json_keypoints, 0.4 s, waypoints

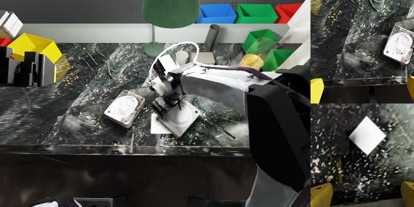R 374 -31 27, 22 12 -97, 70 -71 7, 74. L 280 291 317, 48 0 -88, -3 -100 -2, 94. Camera 70 8 559, 50 1 -87, 1 -100 -1
{"right": {"points": [347.5, -46.0, 142.9, 341.0, 2.2, 23.4, 407.3, -64.7, 30.2]}, "left": {"points": [222.2, 291.1, 422.0, 278.2, 233.8, 316.0, 281.7, 348.1, 317.7]}}

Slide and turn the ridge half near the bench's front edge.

{"right": {"points": [331.9, -49.8, 137.4, 316.3, -7.8, 16.1, 390.9, -68.3, 23.8]}, "left": {"points": [222.2, 291.1, 422.1, 278.2, 233.8, 316.1, 281.7, 348.1, 317.8]}}
